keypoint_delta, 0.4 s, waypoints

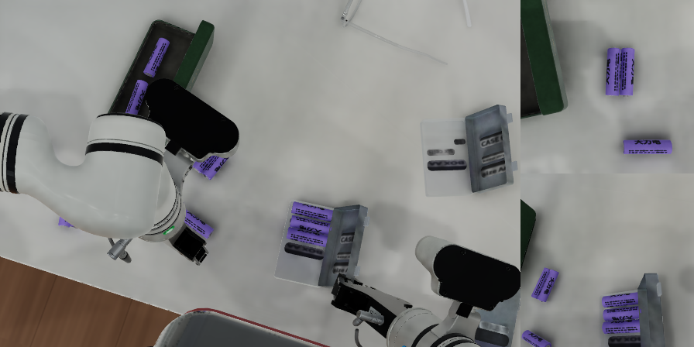R 98 958 98, -36 83 43, 86 47 -19, 9. L -100 948 153, 0 100 0, 82 0 -58, 55. Camera 1017, 0 97 23, 100 0 0

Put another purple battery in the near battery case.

R500500500505503499495497501 L514523518497499505506499498
